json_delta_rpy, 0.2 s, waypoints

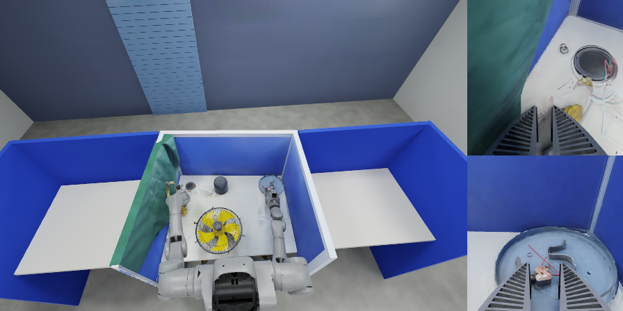R 673 -293 22, 88 -5 -47, -6 -100 0, 43. L 624 379 22, 41 24 -88, 42 -90 -5, 21. Camera -115 -13 1421, 63 -1 -77, -5 -100 -3

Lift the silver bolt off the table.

{"right": {"position": {"x": -0.1, "y": 0.0, "z": -0.2}, "rotation": {"roll": 0.0, "pitch": 0.1, "yaw": 0.0}, "grip": 0.37}, "left": {"position": {"x": -1.1, "y": 2.9, "z": -3.1}, "rotation": {"roll": 0.3, "pitch": 0.1, "yaw": 0.2}}}
